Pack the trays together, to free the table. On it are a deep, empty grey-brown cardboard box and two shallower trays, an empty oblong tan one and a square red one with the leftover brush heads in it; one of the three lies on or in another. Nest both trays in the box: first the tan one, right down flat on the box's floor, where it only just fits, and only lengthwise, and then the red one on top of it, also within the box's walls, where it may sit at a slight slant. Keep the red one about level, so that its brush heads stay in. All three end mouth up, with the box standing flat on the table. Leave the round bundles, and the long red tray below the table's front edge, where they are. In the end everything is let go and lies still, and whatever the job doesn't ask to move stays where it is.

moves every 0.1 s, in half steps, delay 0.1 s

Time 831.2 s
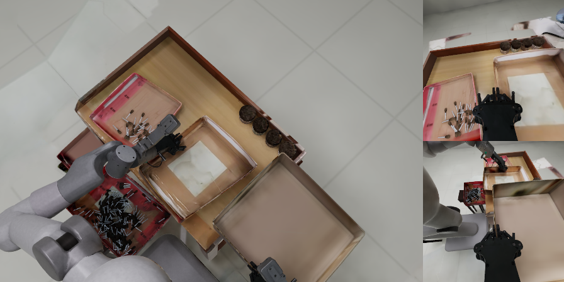C571 R526781257448564557574500568003e555730140 L477808358555565552565505424003e372778286

L499496503e495490507
hold
hold
hold
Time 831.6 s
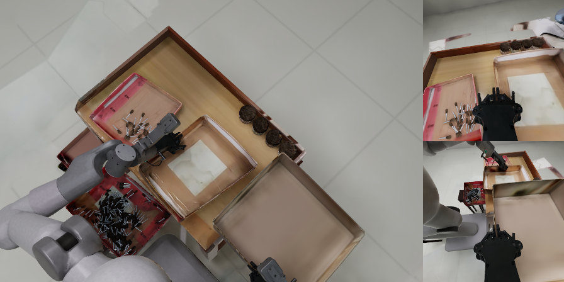C571 R526781257448564557574500568003e555730140 L477807358556565552565505424003e371777287

L501498506e501500502
L502502520e503498510
L502504538502502499498e505496518
L501504556504504498498e507494526
L497502574505504497498e511492533
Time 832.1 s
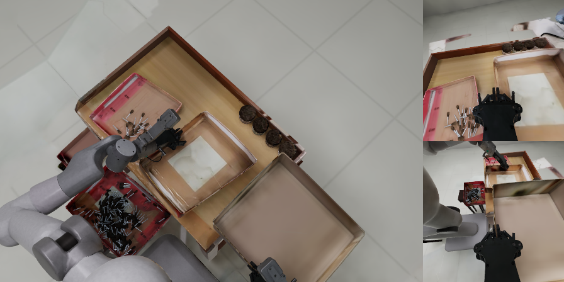C571 R526781257448564557574500568003e555730140 L477808363556564552564506424003e372776290

L492500591505502497498e513490541
L486496603504502498498e516486546
L477490613505504497498e517482548
L465480619506504499498e515476549
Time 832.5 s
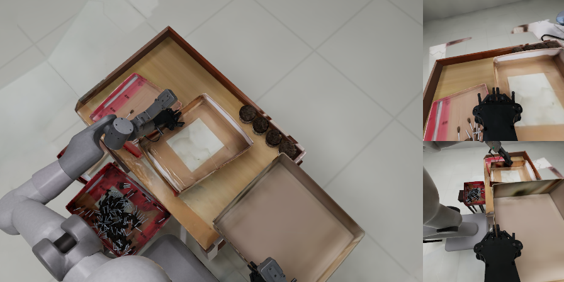C571 R526781257448564557574500568003e555730140 L475808381559562552562506422003e374774297

L451476620505504502498e516472550
L440466621505504502498e515468549
L428462614504504500498e513464545
L416458605503504501498e511462542
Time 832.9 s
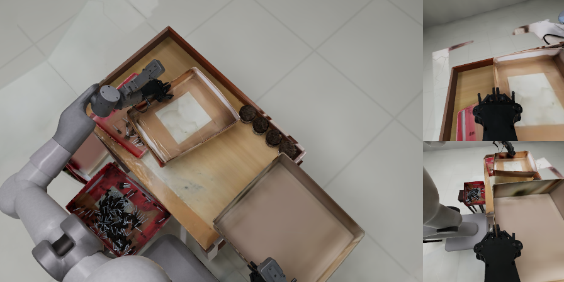C571 R526781257448564557574500568003e555730140 L465804404562560551558509419003e377768307

L406456592e509460538
L401452578499500503498e506460533
L399454562497502504498e506460528
L403456548e503462523
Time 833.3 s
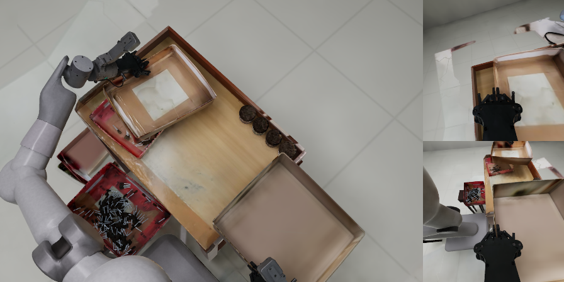C571 R526781257448564557574500568003e555730140 L446796420562562549555510417003e379760314

L409460533496498500498e501466518
L417468520493498499498e501472515
L434472513e501476511
L452480508497500499498e499482507
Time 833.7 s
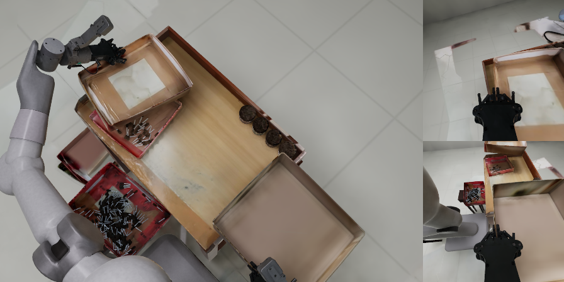C571 R526781257448564557574500568003e555730140 L429789426562564546555507417003e379754317

L471488505e501488506
L488492504e502494504
hold
hold
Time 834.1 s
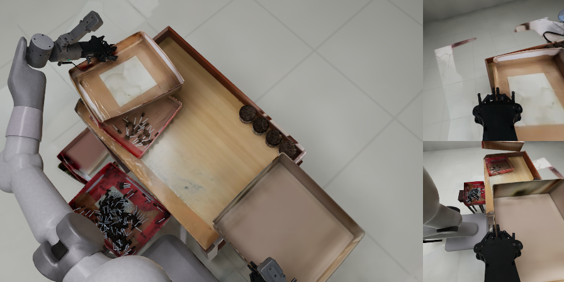C571 R526781257448564557574500568003e555730140 L423787427562564546555506417003e379752318

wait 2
R497500504e501500502
R494502519501500502498e512504514
R487508539e525508534
R479512557502498504498e539512554
R467516570e546518573
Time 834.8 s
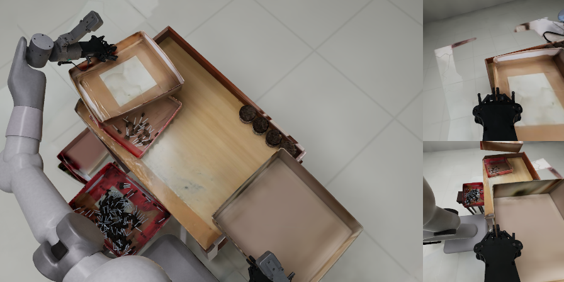C571 R525782263448564557574500567003e558731145 L423787427562564545555506417003e379752318

R457522580502496504498e549522590
R444524590500496504498e546526605
R430530593500496504498e541528617
R416532593499494503498e530530627
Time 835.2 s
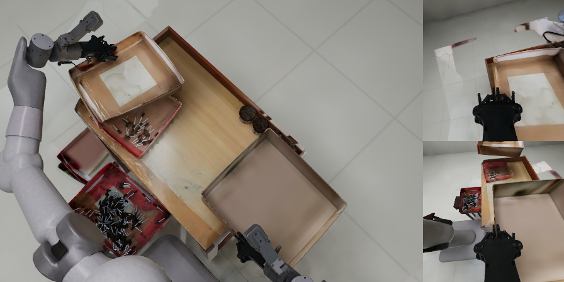C571 R517786280446562558573500568003e567735163 L423787427562564545555506417003e379752318

R406534587497492504498e519532631
R397532583498492501498e505532631
R391532573497494499498e493532626
R388528563497492499498e482530619
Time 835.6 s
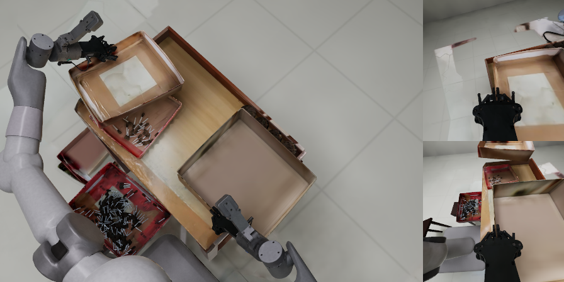C571 R499793298444562555571501571003e570741188 L423787427562564545555506417003e379752318

R392524552499492498498e474526607
R402520542499494498498e473522592
R415516528499494498498e471518573
R437512518e477512554
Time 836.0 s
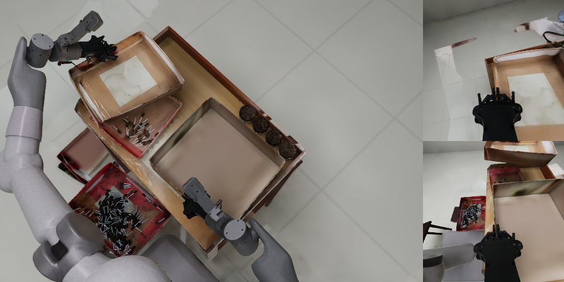C571 R481797307443563553568501573003e566745208 L423787427562564545555506417003e379752318

R462506509e485508531
R484504504e493504513
R496502500
hold
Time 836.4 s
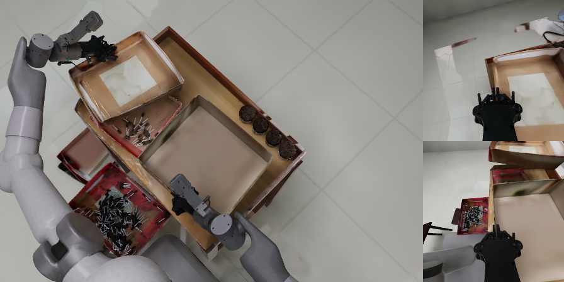C571 R473798310442563552567501574003e563747215 L423787427562564545555506417003e379752318

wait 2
R498528501
R497554499
R499570498
R496570497
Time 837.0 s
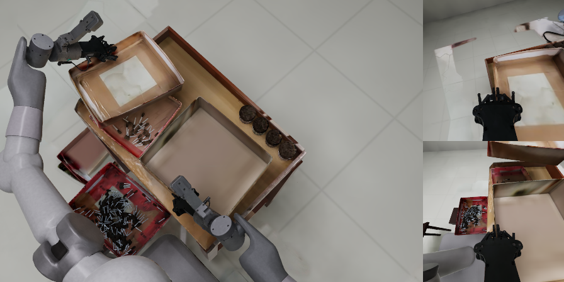C571 R473805310443563552567500574003e562750215 L423787427562564545555506417003e379752318

R497550499
R496530497
R497516499
R497518499
